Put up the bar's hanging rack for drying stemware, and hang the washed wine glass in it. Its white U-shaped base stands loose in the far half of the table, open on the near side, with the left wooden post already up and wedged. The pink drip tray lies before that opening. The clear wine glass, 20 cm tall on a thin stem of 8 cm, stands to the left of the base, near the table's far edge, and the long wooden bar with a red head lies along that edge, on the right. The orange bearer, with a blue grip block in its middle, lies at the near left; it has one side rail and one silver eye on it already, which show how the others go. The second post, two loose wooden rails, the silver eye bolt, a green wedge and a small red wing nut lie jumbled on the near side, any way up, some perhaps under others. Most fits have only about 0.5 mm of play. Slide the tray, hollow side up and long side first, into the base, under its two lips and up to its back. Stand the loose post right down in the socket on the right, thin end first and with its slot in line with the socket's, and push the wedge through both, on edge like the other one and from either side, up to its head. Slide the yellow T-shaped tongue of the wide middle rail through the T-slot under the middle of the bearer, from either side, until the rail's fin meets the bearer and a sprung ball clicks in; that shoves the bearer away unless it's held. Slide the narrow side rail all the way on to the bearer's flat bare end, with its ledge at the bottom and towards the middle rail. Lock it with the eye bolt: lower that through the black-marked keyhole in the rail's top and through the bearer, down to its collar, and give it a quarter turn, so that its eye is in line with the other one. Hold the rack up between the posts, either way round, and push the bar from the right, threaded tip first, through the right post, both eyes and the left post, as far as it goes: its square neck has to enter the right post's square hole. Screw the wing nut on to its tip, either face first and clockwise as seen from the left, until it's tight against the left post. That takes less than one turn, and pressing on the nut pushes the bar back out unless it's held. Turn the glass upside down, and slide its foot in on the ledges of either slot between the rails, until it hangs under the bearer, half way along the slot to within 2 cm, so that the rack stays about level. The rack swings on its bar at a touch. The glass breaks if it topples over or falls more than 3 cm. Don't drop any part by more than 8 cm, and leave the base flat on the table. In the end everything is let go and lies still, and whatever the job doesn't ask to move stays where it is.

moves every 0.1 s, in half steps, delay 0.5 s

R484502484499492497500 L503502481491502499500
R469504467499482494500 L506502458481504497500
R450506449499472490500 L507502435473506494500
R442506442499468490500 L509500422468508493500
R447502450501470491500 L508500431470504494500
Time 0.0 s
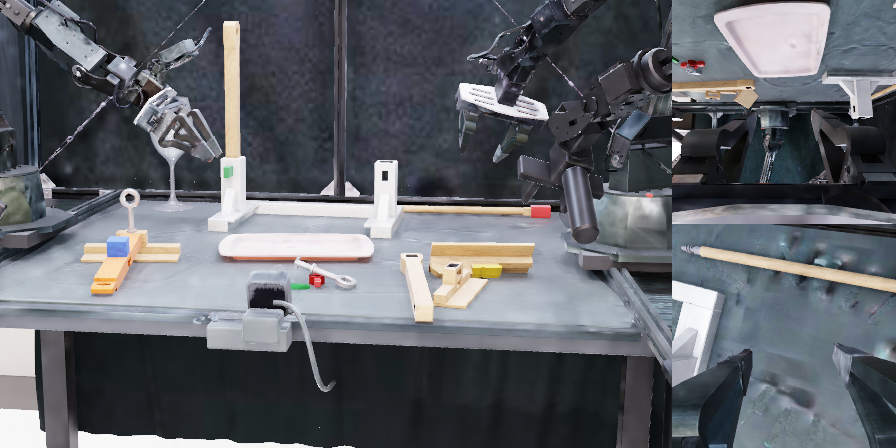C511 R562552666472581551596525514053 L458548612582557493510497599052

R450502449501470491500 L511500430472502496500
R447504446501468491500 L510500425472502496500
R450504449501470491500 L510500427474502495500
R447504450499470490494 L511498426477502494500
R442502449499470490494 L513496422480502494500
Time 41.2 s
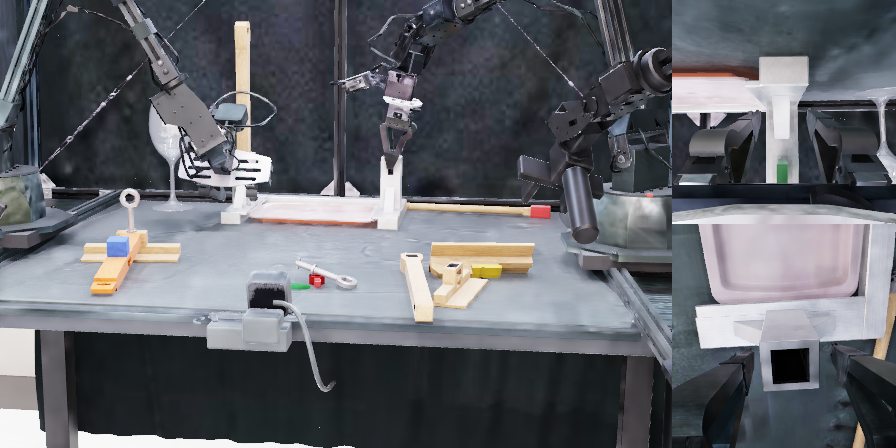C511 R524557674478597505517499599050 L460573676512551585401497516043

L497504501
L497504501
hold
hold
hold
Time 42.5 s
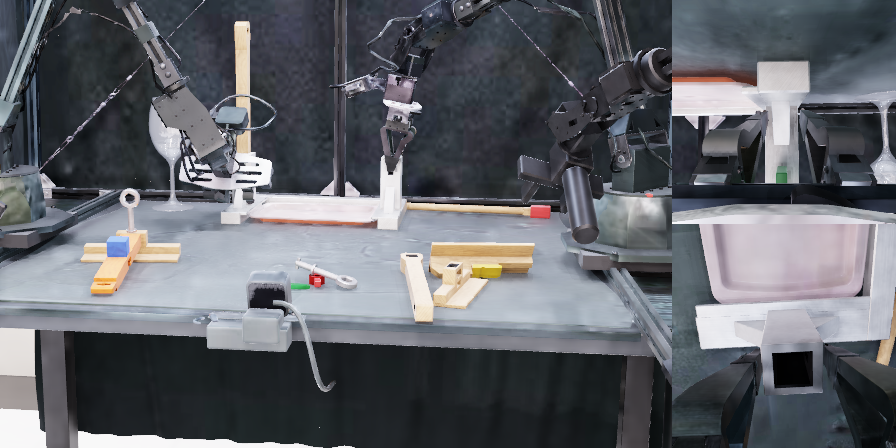C511 R524558673478598503516500599036 L460575676513551585401498517016

hold
hold
L496500502
L496500502
L496500502
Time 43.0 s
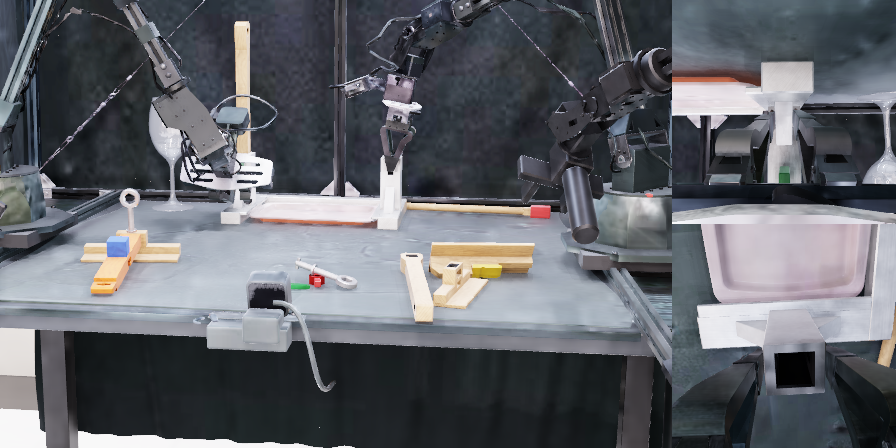C511 R524558673478598503516501599036 L460575676513551585401498516016

L496500502
L496500502
R497500493 L494500494
R497500486 L493500486
R494500472 L493500474
R492500458 L488500463
R491500446 L491500453499504502490
R490500440 L490502447499506502490
R488500435497504498490 L492500444499508502490
R490500436 L493500445499508502490
R494500448 L496500456499506502490
R495500453 L497502462499506502490
R496500456 L496502463499506502490
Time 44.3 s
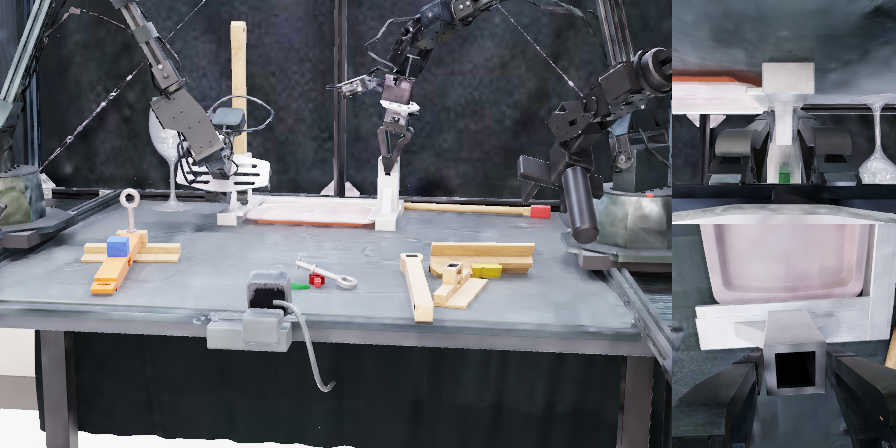C511 R522558669478597505516499599036 L459574672512550586401498515016

R494500455 L497500464499508502490
R495500458 L496500466497506501490
R495500458 L498500467497506501490
R495500458 L498502467497506501490
R495500458 L499502466499508502490
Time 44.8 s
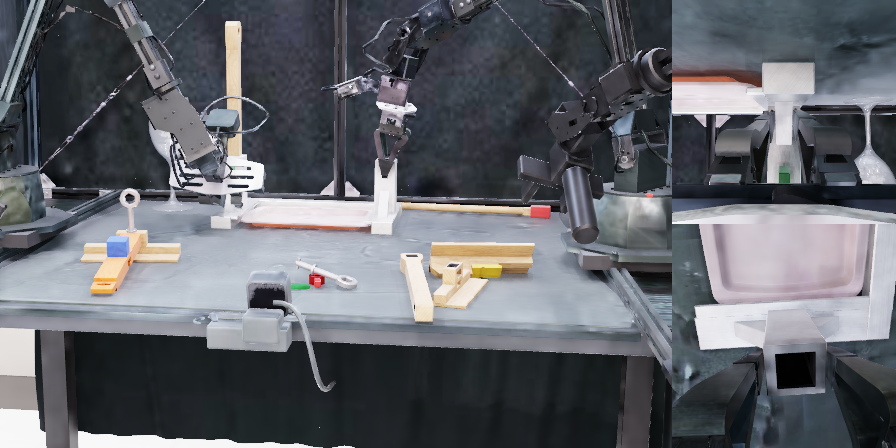C511 R520558662479598505517498599036 L457574665513550586401498516016

R495500461 L499502468499508502490
R495498468 L501502474499506502490
R497500472 L502502479499506502490
R499502473 L502502482498506503490
R499500476 L501502484499506502490
